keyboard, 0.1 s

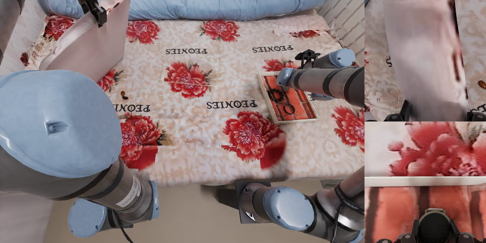R 621 692 581, -1 91 41, 100 -3 7, 39. L -338 376 602, -31 92 25, 72 40 -58, 63. Camera 739, 2 91 41, 100 -2 0

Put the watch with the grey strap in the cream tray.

R> z22 L> x40
